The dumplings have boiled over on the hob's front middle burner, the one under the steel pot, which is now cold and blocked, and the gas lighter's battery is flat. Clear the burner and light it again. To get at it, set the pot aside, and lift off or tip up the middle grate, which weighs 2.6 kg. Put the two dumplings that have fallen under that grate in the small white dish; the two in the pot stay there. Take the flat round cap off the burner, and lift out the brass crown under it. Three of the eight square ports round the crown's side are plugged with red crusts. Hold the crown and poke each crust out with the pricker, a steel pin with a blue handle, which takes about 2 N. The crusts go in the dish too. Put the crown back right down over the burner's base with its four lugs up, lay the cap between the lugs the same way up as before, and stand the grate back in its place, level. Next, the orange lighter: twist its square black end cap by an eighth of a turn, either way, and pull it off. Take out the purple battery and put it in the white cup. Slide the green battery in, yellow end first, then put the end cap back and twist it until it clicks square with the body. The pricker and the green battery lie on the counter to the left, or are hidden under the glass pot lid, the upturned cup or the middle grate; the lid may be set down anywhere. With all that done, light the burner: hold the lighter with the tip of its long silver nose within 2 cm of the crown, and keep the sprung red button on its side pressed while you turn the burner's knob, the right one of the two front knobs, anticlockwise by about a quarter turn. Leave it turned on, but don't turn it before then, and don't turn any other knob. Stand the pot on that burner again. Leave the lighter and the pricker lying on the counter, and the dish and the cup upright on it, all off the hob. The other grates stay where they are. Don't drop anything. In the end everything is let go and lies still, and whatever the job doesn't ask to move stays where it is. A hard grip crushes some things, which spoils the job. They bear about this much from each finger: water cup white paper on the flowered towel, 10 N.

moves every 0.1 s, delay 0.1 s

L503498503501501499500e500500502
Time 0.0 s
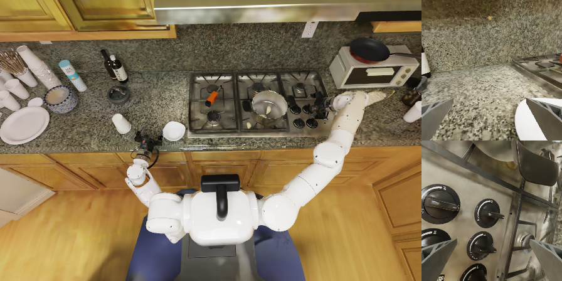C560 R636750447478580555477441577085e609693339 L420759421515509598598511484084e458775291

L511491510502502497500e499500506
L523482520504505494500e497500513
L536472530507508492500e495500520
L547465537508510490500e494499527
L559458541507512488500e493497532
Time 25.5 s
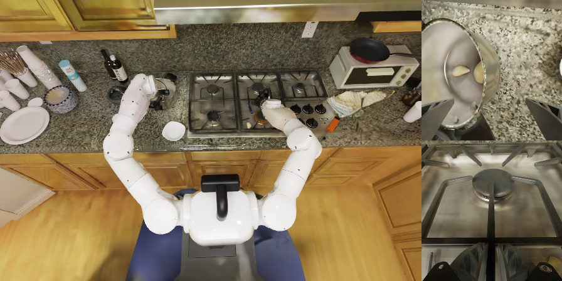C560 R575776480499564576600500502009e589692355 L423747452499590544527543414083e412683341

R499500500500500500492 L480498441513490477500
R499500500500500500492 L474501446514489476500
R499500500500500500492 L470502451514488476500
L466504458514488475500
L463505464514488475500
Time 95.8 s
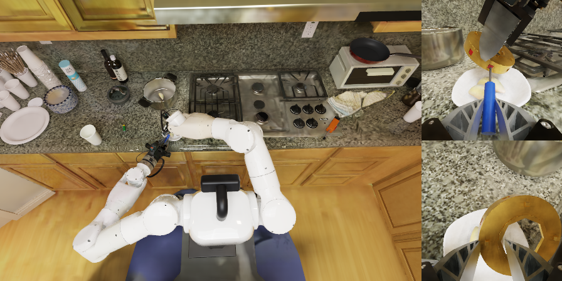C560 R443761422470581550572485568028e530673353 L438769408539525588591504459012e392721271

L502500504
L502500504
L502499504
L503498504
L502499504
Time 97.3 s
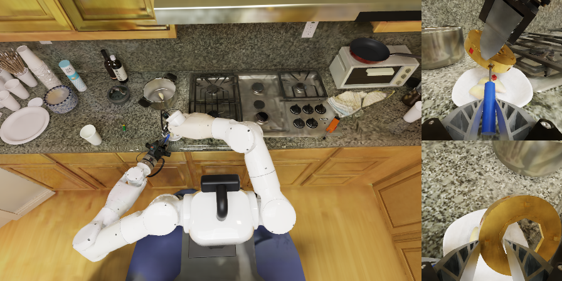C560 R443761422470581550572485568028e530673353 L437770408539526588591504459012e392722271

L499500495
L499501493
L499501494
L500500497
L501498499
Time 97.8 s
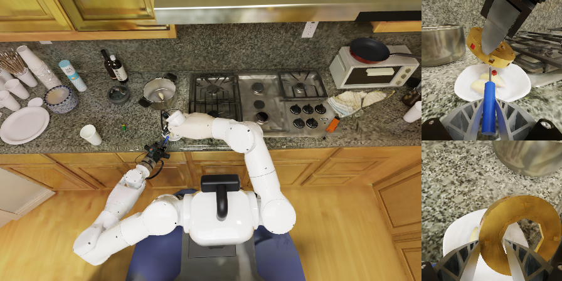C560 R443761422470581550572485568028e530673353 L436771406539526588591504459012e393722268

L502499499
L502499499
hold
hold
hold
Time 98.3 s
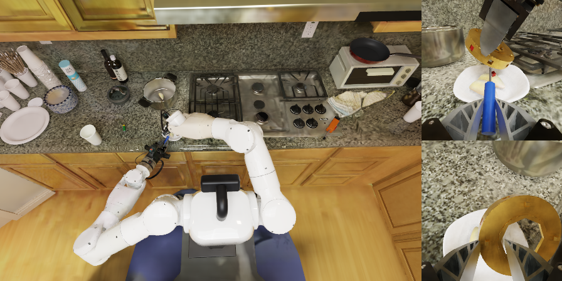C560 R443761422470581550572485568028e530672353 L437770406539526588591504459012e393722268

hold
R504499499505492496490 L495498497501502507490
R508498499509484492490 L490496493503505514490
R512499499510480490490 L489493497505505518490
R513499501511480489490e514493501 L490493502505504520490
R513503500510480489490e514496502 L497492509505505520490
R512507499508481490490 L501492514506506519490
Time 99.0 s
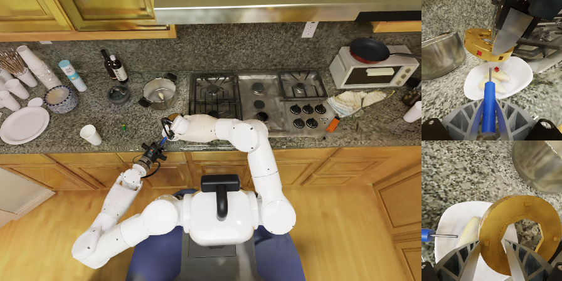C560 R446762420465578553540462583028e534668352 L432768405537532587581534453012e393720266

R510505501505489494490 L503495510504504511490
R504499503502497498490 L500498504501501503490
R501497503 L498500501
R502497504 L498500501
R501497504
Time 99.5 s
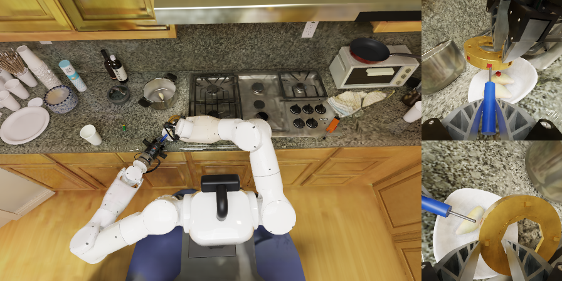C560 R449764420464578552530457585028e536667352 L433767408537532587576543452012e392718269

R501498503
R501498502
hold
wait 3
L500498501
L500496502
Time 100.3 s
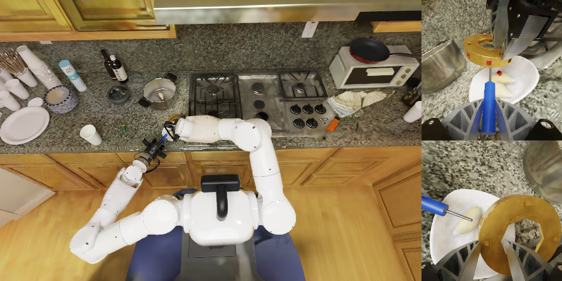C560 R449763421464577553530456585028e536667352 L433767408537533587576543452012e392718270

L501497503
L503498504
L504499504
L503500503
L504500503
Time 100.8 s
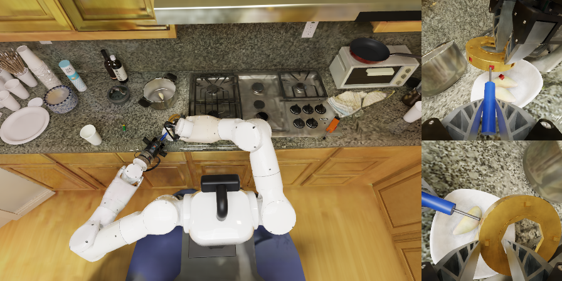C560 R449763421464577553530456585028e536667352 L434766410537532587576543452012e391718271

L504500504
L504500504
L504500504
R498500499 L504500503
L503500503
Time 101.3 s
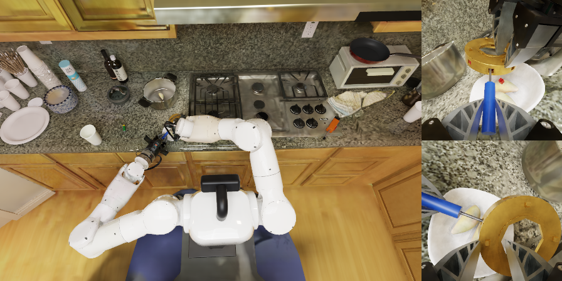C560 R449763421465577553530456585028e536667352 L435765412537532587576543452012e390717274

L500501500
L497501496
L496501496
L496501495
L496501494
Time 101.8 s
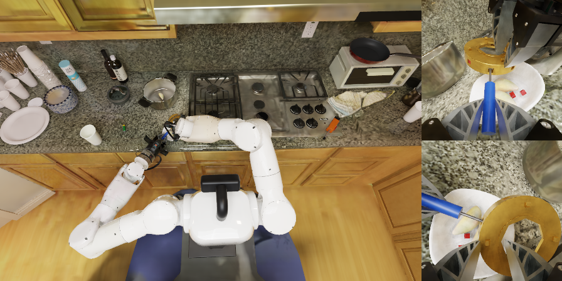C560 R449763421465577553530456585028e536667352 L435766411537533587576543451012e390717273

L497501495
L497500496
L497500494
L498501495
L498501495
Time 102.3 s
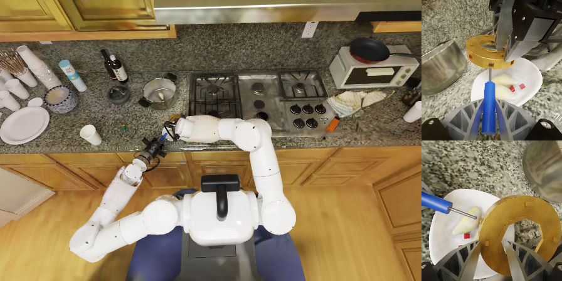C560 R449763421465577553530456585028e536667352 L433766409537533587576543452012e392718270

L498500494
L498500495
L500499498
hold
hold
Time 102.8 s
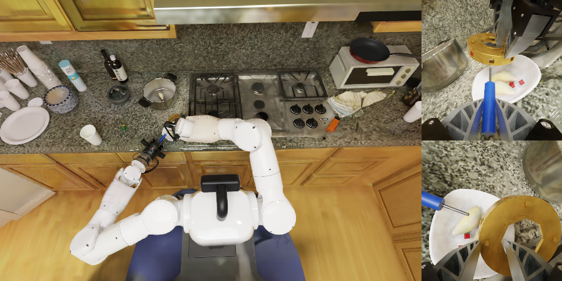C560 R449763421465577553530456585028e535667352 L432766407537533587576543452012e392718268

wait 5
R503500500502492494490 L498500494497501500490
R506500501504483487490 L495500489494502499490
R510500503503480483490 L494499493493501498490
R509499504502480483490 L495499499492500498490
R507499504501479484490e493502499 L496499502492501498490
R507500504500479484490e494506501 L497498503492502498490e497502509
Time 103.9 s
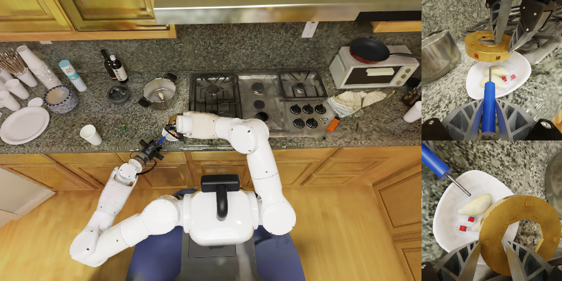C560 R452764421468584544491451587028e532665349 L431767404540541582576535445012e393718267

R508503505498479486490 L500501508492502498490e494500516
R508505506498479486490 L504501513493502498490
R505503504499488491490 L504503508495501499490
R500501502500497497490 L501501503
Re502503503
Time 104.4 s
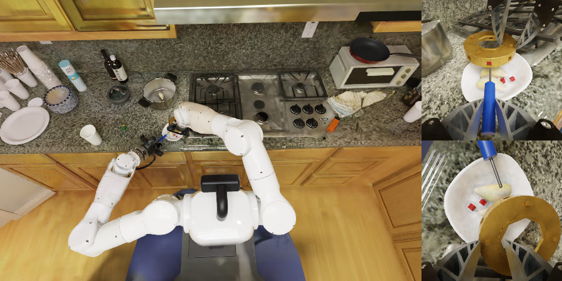C560 R455765422475591533455458579028e528668349 L432767407544549575575526439012e390717274

Re504502503
hold
R503500502
R501499502
hold
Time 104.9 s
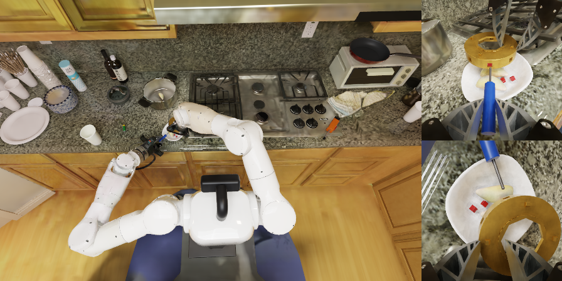C560 R455766422475591533455459579028e528669350 L432767407544549575575526439012e390717274

hold
hold
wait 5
L500501503
L500502506
L501501506
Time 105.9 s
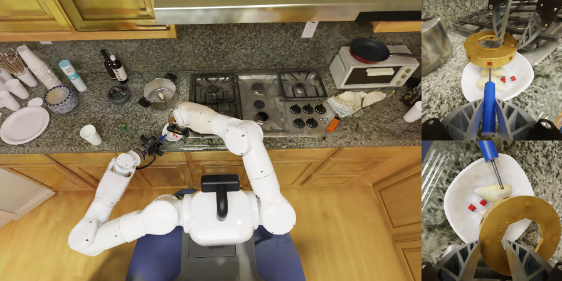C560 R455765422475591533455459579028e528669350 L432768408544549575575525439012e390716275

L503500505
L504499504
L503500504
L503500503
L503500503
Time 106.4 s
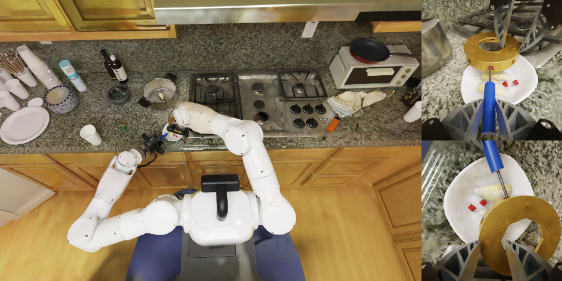C560 R455765422475591533455459579028e528669350 L433768410544549575575525439012e389715278

L504499504
L504499504
L503500504
L503501504
L500500500
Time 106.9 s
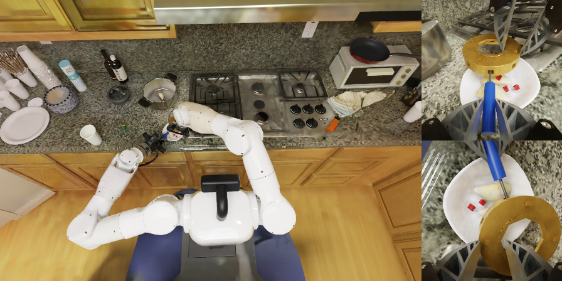C560 R455765422475591533455459579028e528669350 L435768412544549575575525439012e388715280

L497500496
L496499496
L496500495
L496500494
L497500495
